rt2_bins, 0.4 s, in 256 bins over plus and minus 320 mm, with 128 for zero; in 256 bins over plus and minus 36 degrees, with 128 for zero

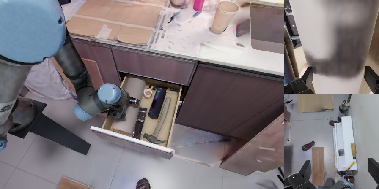R 264 -330 1011, 47 -1 -88, -1 -100 0, 88. L 380 545 133, -1 39 -92, -100 -4 0, 80. Camera 610 197 898, -19 46 -87, 95 30 -5

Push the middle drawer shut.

0 128 128 128 128 128 128 0 128 126 133 128 128 128 21
